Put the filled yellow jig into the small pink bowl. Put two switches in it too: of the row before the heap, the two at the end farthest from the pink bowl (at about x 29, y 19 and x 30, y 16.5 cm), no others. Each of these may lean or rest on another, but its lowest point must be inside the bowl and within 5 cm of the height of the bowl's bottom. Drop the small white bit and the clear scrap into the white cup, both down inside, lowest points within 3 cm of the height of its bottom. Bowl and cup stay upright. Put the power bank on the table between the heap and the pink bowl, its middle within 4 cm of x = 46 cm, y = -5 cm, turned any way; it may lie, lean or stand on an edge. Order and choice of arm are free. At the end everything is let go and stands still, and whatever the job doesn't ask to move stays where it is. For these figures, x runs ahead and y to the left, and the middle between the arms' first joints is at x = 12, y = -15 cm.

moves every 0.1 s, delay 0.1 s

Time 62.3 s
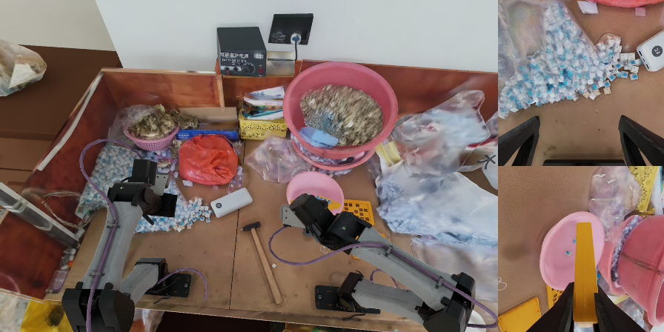C556 R551696344507573568502432573014 L435703346504595532600499490071

R509523544509500502490 L500499503
R505524542511498503490 L499499502
R499522537512496503490 L499499502
R496518534513495504490
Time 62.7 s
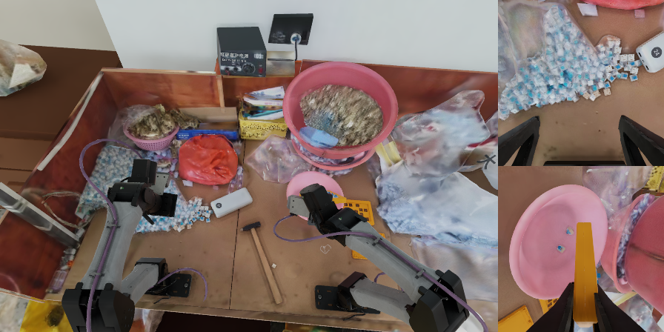C556 R560708355514571569505430571014 L435703347504594533599499490071

R490505527512494504490
R488494521510495505490
R486487516509495505490
R488488512507496504490
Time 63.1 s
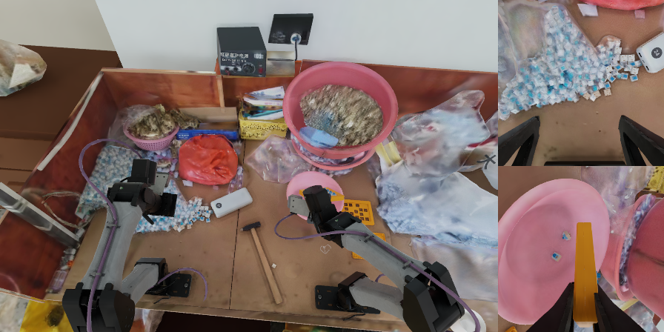C556 R561713360512567573504426567014 L435703347504594533599499490071

R491492509505497503490
R492494507503497503490
R492495506503498503490
R492495506503498503490
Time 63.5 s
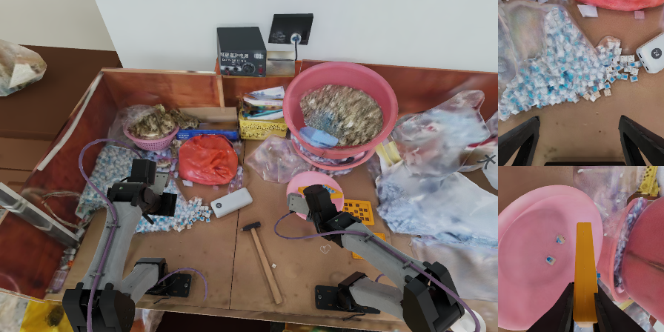C556 R560712361511565575504424565014 L435703347504594533599499490071

R493495506503498503490
R493495506503498503490
R493495506503498503490
R493495506503498503490
R493495506503498503490
R493496505502498502490
R495497504
R496498502
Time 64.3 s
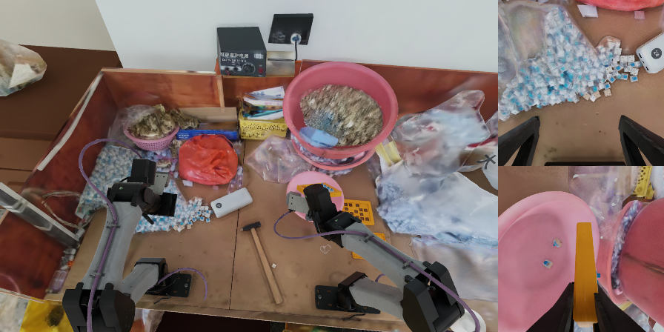C556 R559711362509564576505423564014 L435703347504594533599499490071

R497498502
R497498502
R497498502
R497498502
R498498501
R498498501
R498497501
R498497501
R498498501
R498504502
R498511502
R498518501
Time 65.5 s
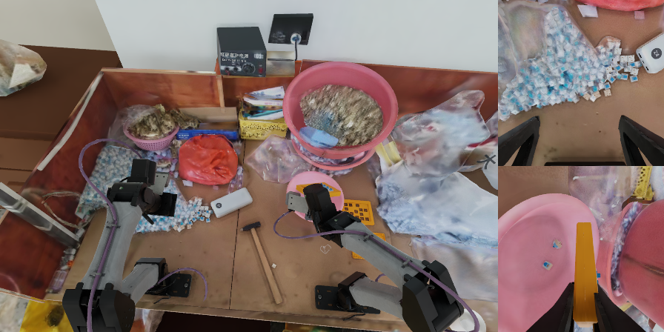C556 R558711362509564577505423563014 L435703347504594533599499490071

R499522500
R498520501
R497517502
R497509503
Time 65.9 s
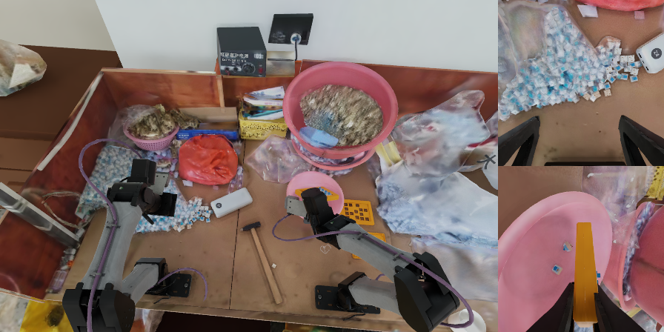C556 R559719362509565576504424565014 L435703347504594533599499490071

R497503503
R497498503502499502519
R498499501501499501519
R499501500500499501516
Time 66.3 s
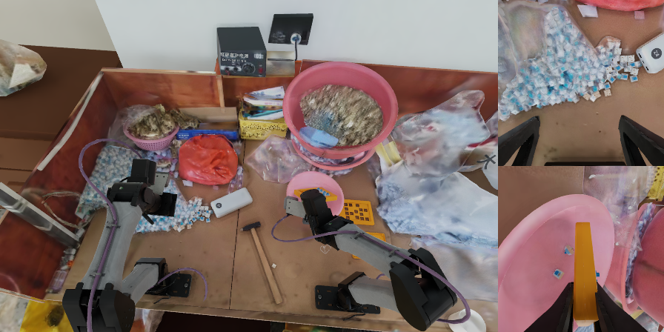C556 R558720363508564577505423563024 L435703347504594533599499490071

R500502499
R500502498
R501502498
R501503498
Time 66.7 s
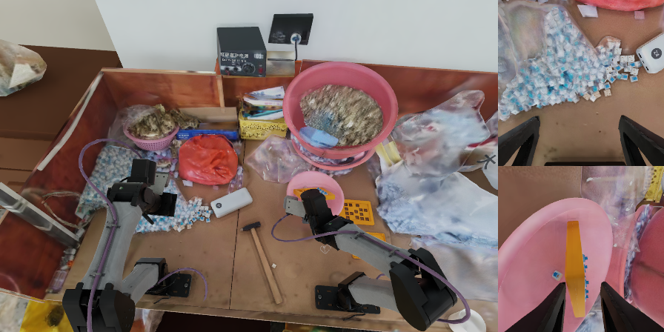C556 R558720363508563577505422563032 L435703347504594533599499490071

R501502498
R501502498
R501502498
R501502498
R501503498
R501502498
R500502498
R501502498
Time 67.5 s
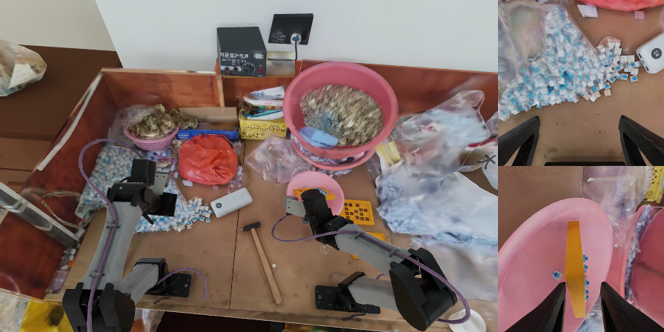C556 R558720363507564577505423563032 L435703347504594533599499490071

R501502498
R501502498
R501502498
R501502498
R501501498
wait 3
R499495486
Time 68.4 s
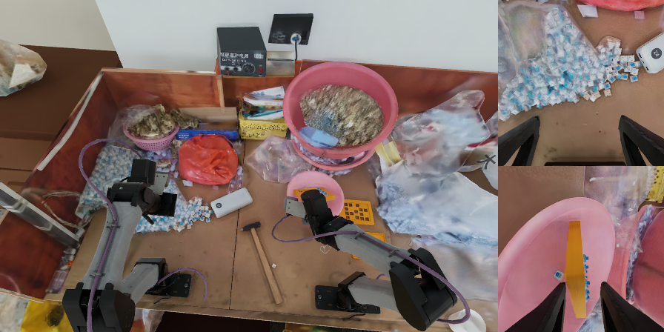C556 R558720363507564577505423564032 L435703347504594533599499490071

R497492472
R497479461
R498471457
R493476452488497499500
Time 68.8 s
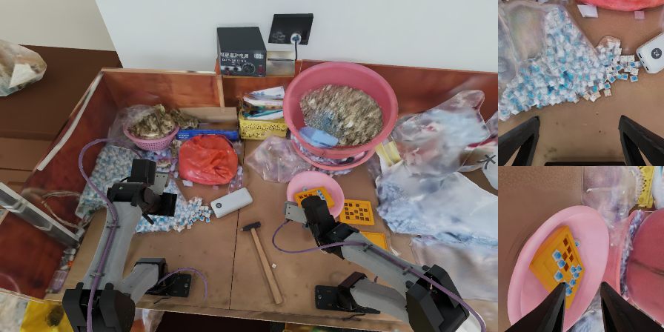C556 R555715355503562579505421561032 L435703347504594533599499490071

R485480450479491500500
R476495448470484502500
R472512444464479503500
R468523441460475504500
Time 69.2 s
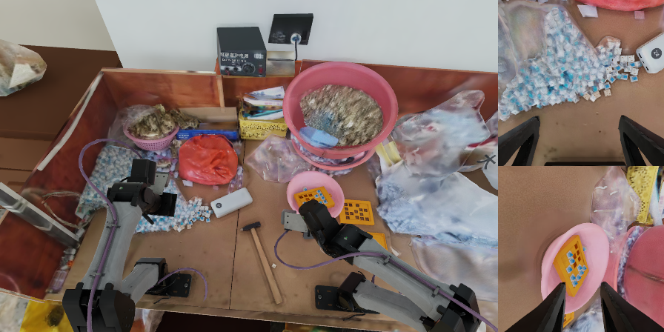C556 R548706343492572569499430572032 L435703347504594533599499490071

R464525439459473505500
R460520440459471507500
R457516439460470509500
R457518440461470510500
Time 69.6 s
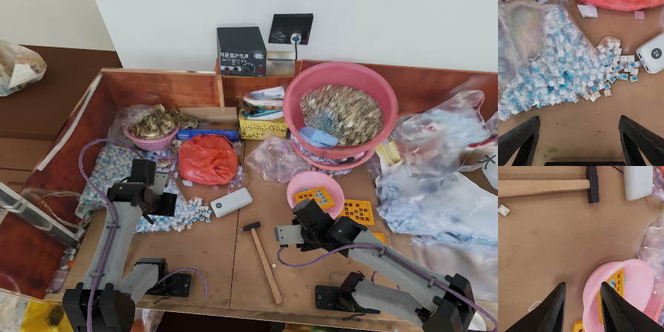C556 R539713329476590535482460590032 L435703347504594533599499490071

R457522440461469511500
R466534450466473510500
R473542461471477509500
R483543476481485508500
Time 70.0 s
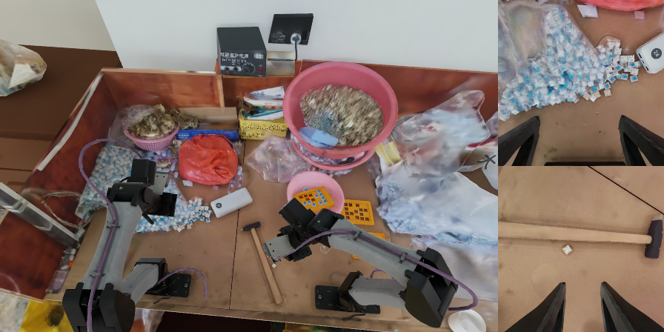C556 R528723315466594494460491591032 L435703347504594533599499490071

R491540486488490506500
R493522493495494506500
R494508497497496505500
R495501495497497504500
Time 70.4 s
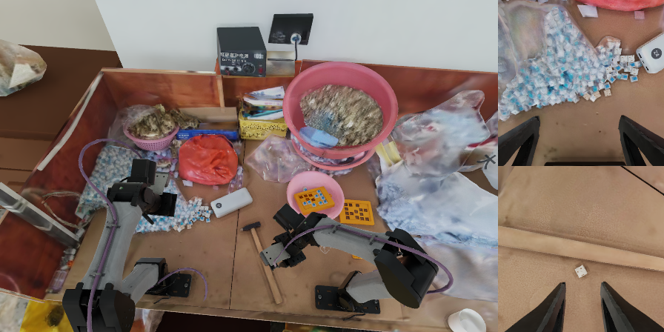C556 R525735311464591481452498587032 L435703347504594533599499490071

R498500493496498502500
R500501491495499500500
R502502491495499499500
R502502490494499499500
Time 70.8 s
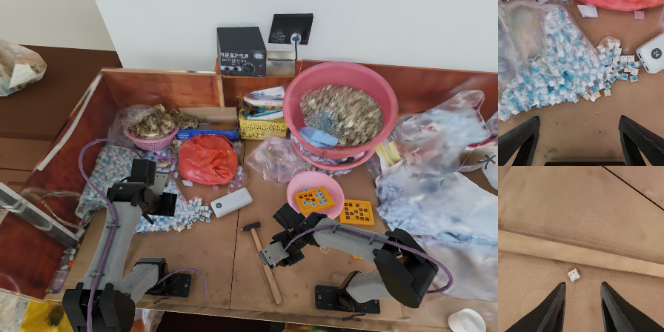C556 R524735312461590483451495587032 L435703347504594533599499490071

R503502490494499499500
R503502490494499499500
R503502490494499499500
R503502490494499499500
R503502490494499499500
R503502491495499499500
R503503492496499498500
R503502494497499498500
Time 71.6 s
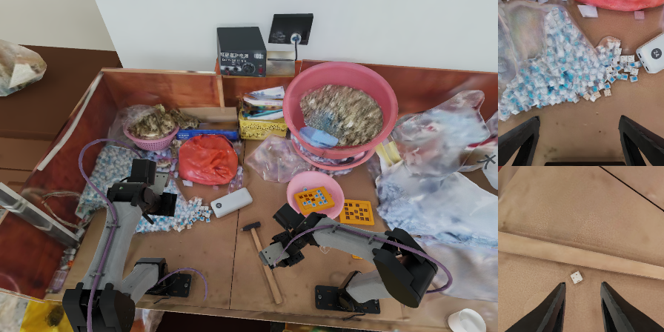C556 R524735311460590480450497587032 L435703347504594533599499490071

R502502496
R502502496
R502501497
R501500497
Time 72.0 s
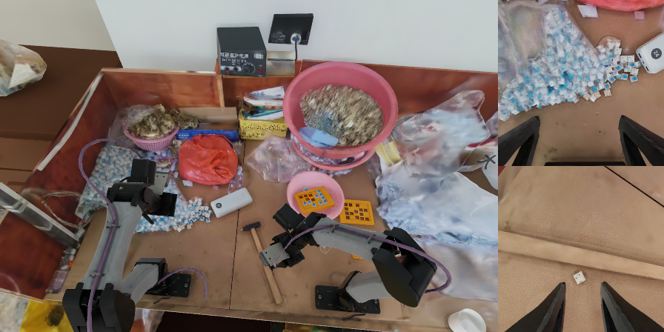C556 R524735310461590479450499587032 L435703347504594533599499490071

R501500497
R501500497
R501500497
R501500497
R501500497
R501500497
R501500498
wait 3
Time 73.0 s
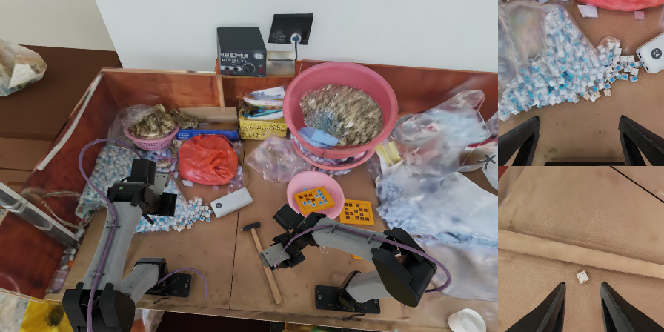C556 R525735310462590478450500587032 L435703347504594533599499490071

hold
R499508500500497500500
R499517500500494500500
R498522500500492501500
R498522501501491502500
